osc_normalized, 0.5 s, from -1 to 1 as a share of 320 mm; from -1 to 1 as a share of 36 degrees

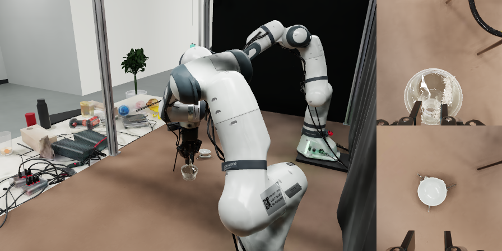R 539 -234 219, 0 0 -100, 64 77 0, 34. L 451 74 127, 1 -1 -100, -32 -95 1, 23. Camera -123 1115 757, 45 -82 -36, -87 -49 0

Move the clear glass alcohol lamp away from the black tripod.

[0.000, 0.000, 0.000, 0.000, 0.000, 0.000, 0.22, 0.162, 0.403, 0.000, 0.000, 0.000, 0.000, 1.00]
